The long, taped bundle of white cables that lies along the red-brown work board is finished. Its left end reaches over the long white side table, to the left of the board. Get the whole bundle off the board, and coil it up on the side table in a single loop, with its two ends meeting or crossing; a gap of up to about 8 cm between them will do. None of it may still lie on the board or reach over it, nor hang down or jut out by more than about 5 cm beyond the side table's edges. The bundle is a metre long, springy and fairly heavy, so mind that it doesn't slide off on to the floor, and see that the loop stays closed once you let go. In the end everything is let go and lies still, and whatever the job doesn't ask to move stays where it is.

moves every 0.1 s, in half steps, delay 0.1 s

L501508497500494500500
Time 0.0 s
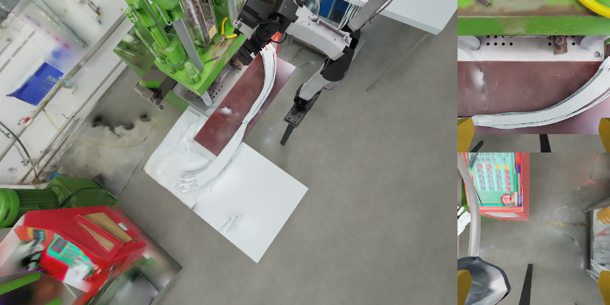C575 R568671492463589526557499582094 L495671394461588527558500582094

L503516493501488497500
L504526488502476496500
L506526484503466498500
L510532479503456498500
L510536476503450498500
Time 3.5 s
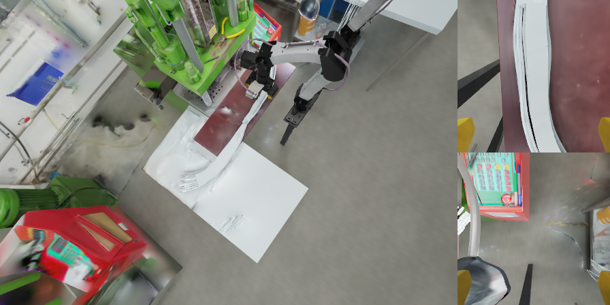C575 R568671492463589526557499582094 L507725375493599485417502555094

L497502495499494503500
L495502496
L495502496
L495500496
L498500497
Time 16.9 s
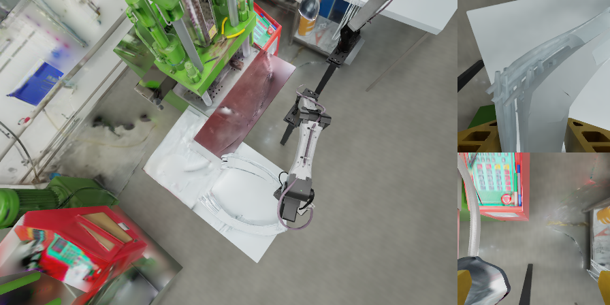C575 R568671492463589526557499582094 L531718253499600497430497429039

L484534498509466511490
L487536499509468511490
L487540502511468509490
L489536502511474509490
L489530502510480508490
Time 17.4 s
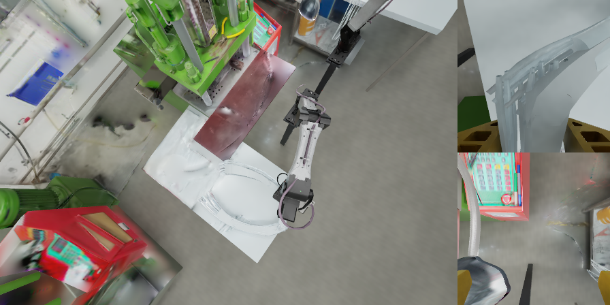C575 R568671492463589526557499582094 L529720253496600497441495420038

L491528501509486506490
L491528501509488506490
L491528501509488506490
L493528500509488506490
L493526500509490506490
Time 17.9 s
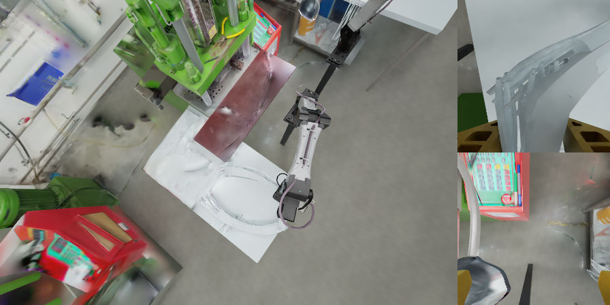C575 R568671492463589526557499582094 L529720253495600498444495418037

L496526501508492504490
L499522498507496503490
L499512498
L502506499
hold
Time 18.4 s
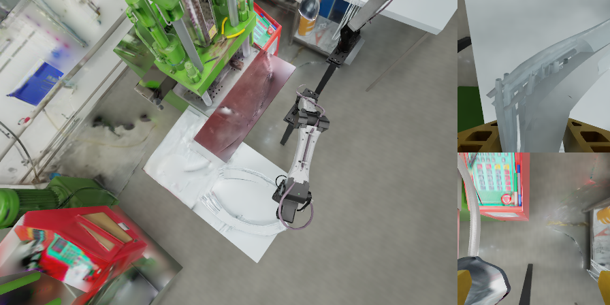C575 R568671492463589526557499582094 L528724254494600501447498415037

L502496499
L502494499
L503496498
L503496498
L502496499
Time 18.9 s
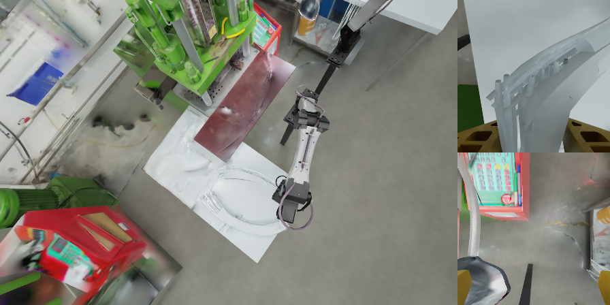C575 R568671492463589526557499582094 L528724254493600501448498415037

L502496499
L502496499
L502496499
L502496499
L502496499
L501496497
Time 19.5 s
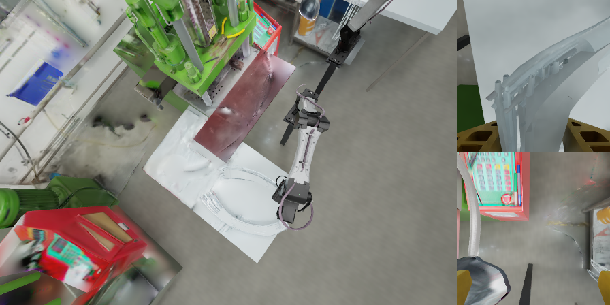C575 R568671492463589526557499582094 L528724254493600501447497415037

L501496497
L501496497
L501496497
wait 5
L494508502501492502490
L491518504503484505490
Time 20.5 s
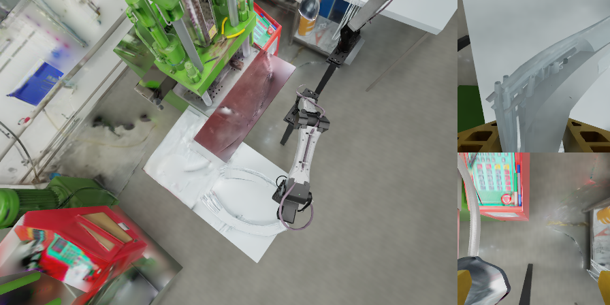C575 R568671492463589526557499582094 L528724253493600501447497416037

L479536509507472510490
L473554513512464514490
L477548523515470512490
L476548528516472509490
L475548527516474509490
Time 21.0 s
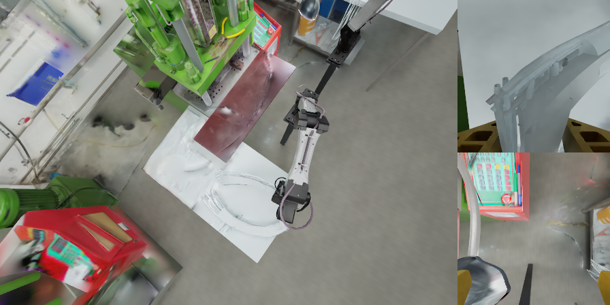C575 R568671492463589526557499582094 L525728253488599501459496409037

L473550528514476507490
L473546528514478507490
L475544527513482506490
L476542528512486504490
L476540528512488504490
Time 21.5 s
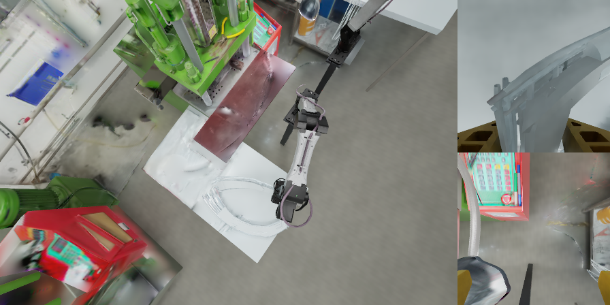C575 R568671492463589526557499582094 L524732253485599502470497405037

L477540527512488504490
L477540527512488504490
L477540527511490502490
L480536528511492502490
L483532526510496501490
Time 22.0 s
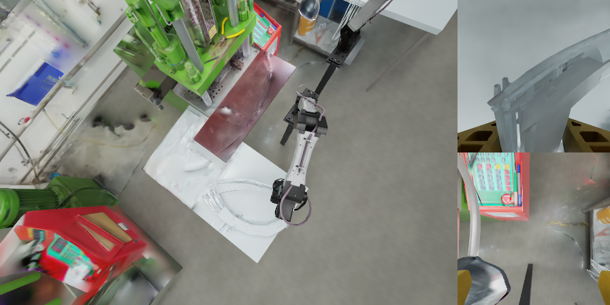C575 R568671492463589526557499582094 L522735254483598503476498403037

L483530526510498501490
L485528524510498501490
L486528526510498501490
L485528524510498501490
L487524523508498502490
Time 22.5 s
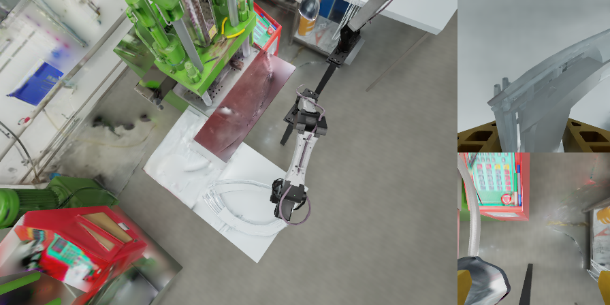C575 R568671492463589526557499582094 L522736254482598503478499403037

L491516518506500501490
L494510513
L496502508
L497500507
L497500507
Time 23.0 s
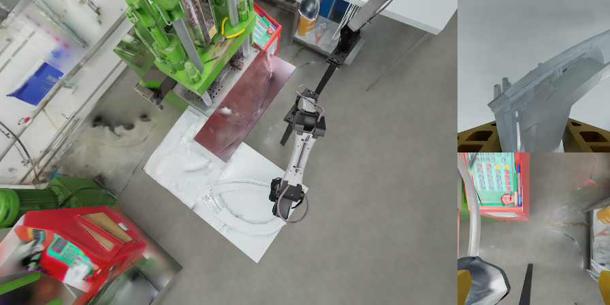C575 R568671492463589526557499582094 L521739256483598505479501402037

L496500505
L498498504
L498496501
L498496501
L498496501
L498496501
L498496501
L500496500
L499496498
L499496498
L499506503499508498490
L498516508498514497490
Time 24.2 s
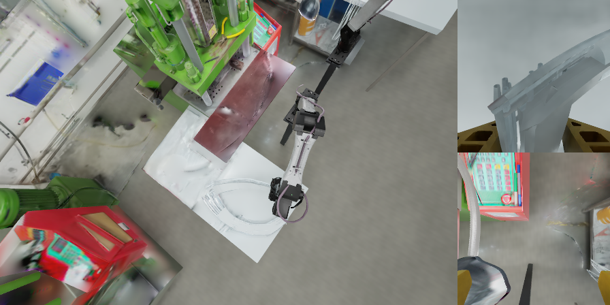C575 R568671492463589526557499582094 L520740257482598506478502402037

L498534516496526493490
L499546520493534490490
L501552519488540486490
L507554517483544482490
L512534507484532484490
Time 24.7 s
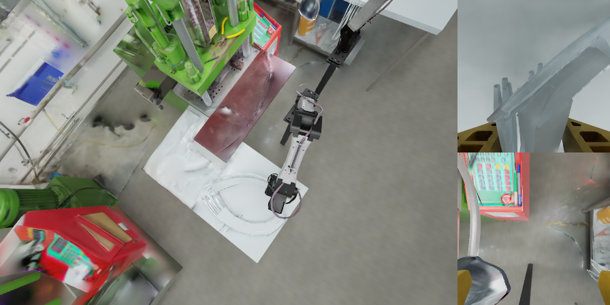C575 R568671492463589526557499582094 L518749262485599507462501407037

L516532502482530481490
L519532499479528480490
L519532499479526480490
L519528497481524479490
L520522494481520479490
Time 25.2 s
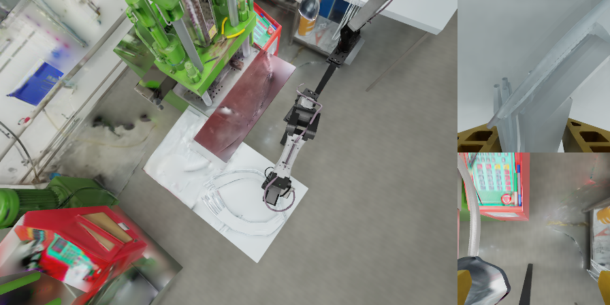C575 R568671492463589526557499582094 L517756265490600500447495415037

L519518492482520481490
L519518492483518482490
L519516492486516483490
L516516492486516483490
L516518492486516483490
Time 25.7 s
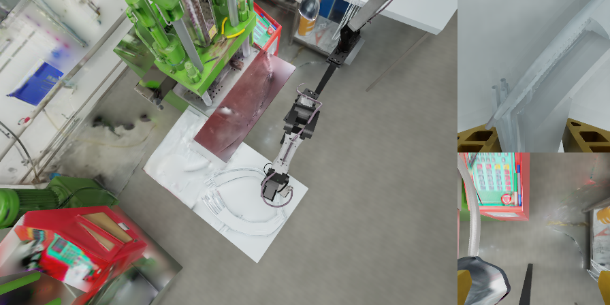C575 R568671492463589526557499582094 L517760266495600494441492420037

L516518492486516483490
L516516492489514483490
L516512492493512486490
L514512493493510486490
L514512493494508487490
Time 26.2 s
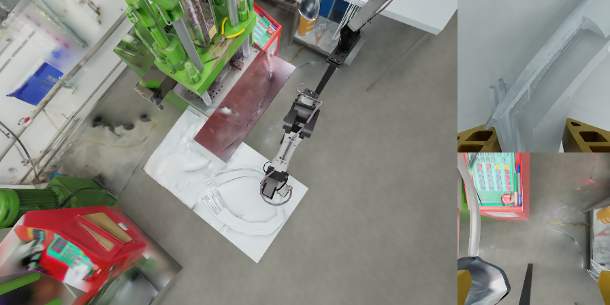C575 R568671492463589526557499582094 L518761266496599490438490422036

L514512493496508486490
L516512494496508486490
L516512494497506488490
L516510494498504489490
L515510497500500493490
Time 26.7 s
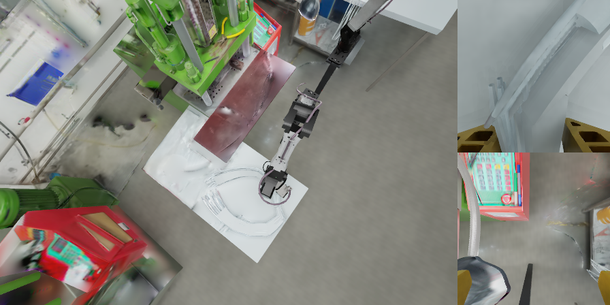C575 R568671492463589526557499582094 L517761265498599487434489425036

L516510499500498493490
L514510500501496494490
L513510501501496494490
L512510499
L510510501
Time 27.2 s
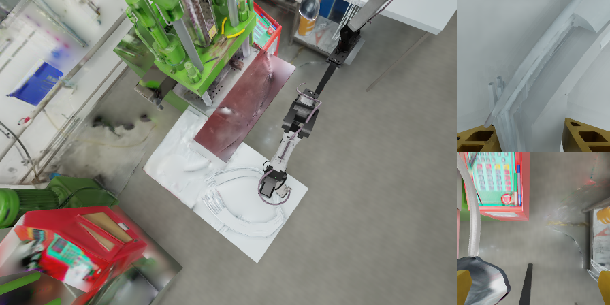C575 R568671492463589526557499582094 L518761265499599487433489426036

L508510502
L508508502
L508508502
L508508502
L508510502
L508508502
L508508502
L508508502
L508508502
L508508502502498496540
L508508502503496498540
L506508501502496499533
L490488499501496509500
L500500500500500500500
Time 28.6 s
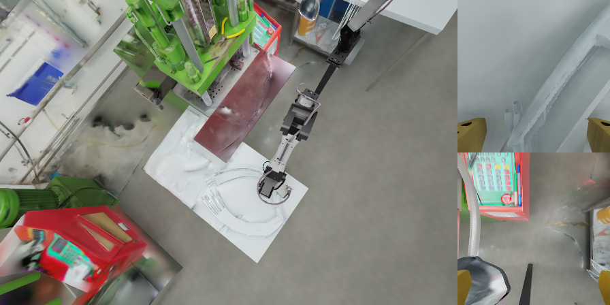C575 R568671492463589526557499582094 L521763265508599486432495427075

L500500500500500500500
hold
L491498504503498508500
L484498506503498512500
L481498508504498514500
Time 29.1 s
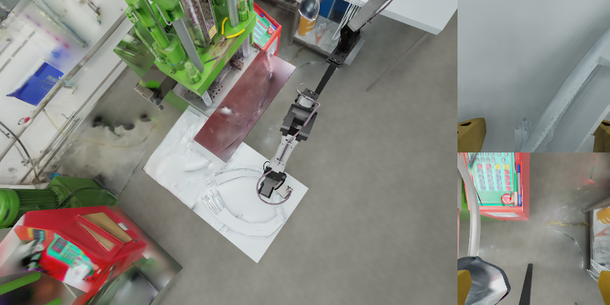C575 R568671492463589526557499582094 L524764264514598484431498428076

L481498508504498514500
L480498506504498514500
L477476508504498514500
L474454508504498514500
L471420507502498513511
L464384497497498514511
L476352499491498516509
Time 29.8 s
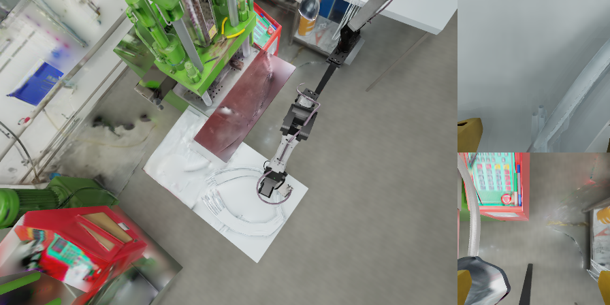C575 R568671492463589526557499582094 L525762268515598490431503428084

L484338501485498517500
L507346522484498516500
L529364540486498514500
L549384563492500513500
L562398571497500509500
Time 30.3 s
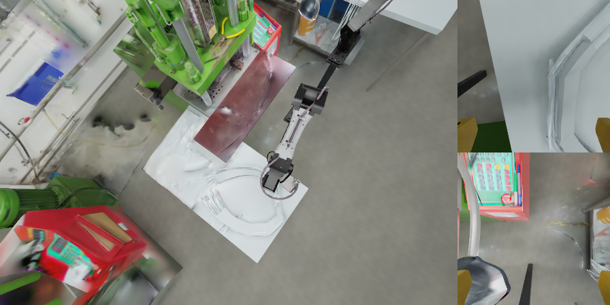C575 R568671492463589526557499582094 L527740272512598487431499427090

L554412563497502509500
L540422553495502511500
L521446534497504509500
L503466519497504509500
L493480512499502510500
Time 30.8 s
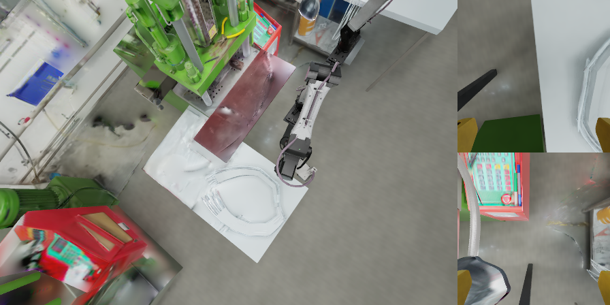C575 R568671492463589526557499582094 L539725283512598486432498427090

L493482512499502510500
L492480510498500508500
L492480510498500508500
L494482509498500508500
L495486503497500507500
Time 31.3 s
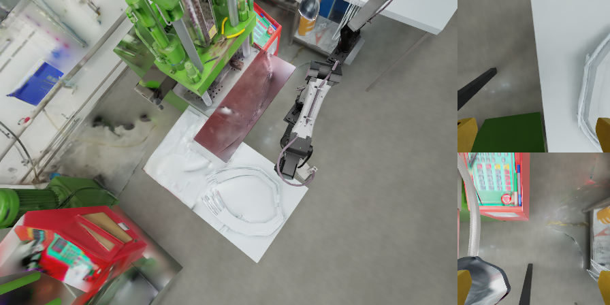C575 R568671492463589526557499582094 L539724284510598486431497427090

L497494502
hold
hold
hold
hold
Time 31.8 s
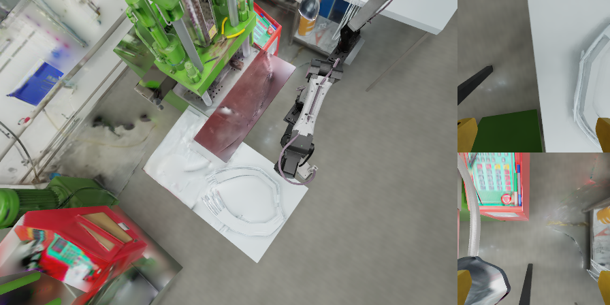C575 R568671492463589526557499582094 L538723284508599485432494427090

hold
hold
hold
hold
hold
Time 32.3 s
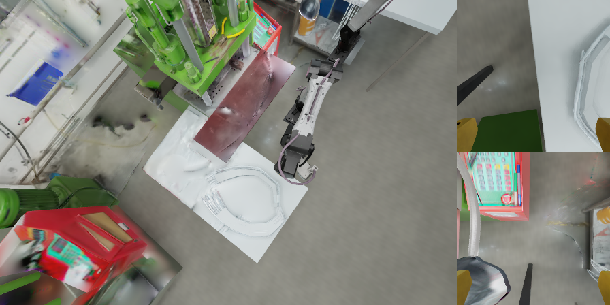C575 R568671492463589526557499582094 L538723284508599485432494427090

hold
hold
hold
hold
hold
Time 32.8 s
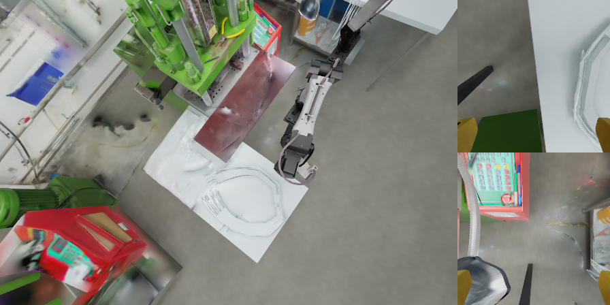C575 R568671492463589526557499582094 L538723284508599485432494427090

done
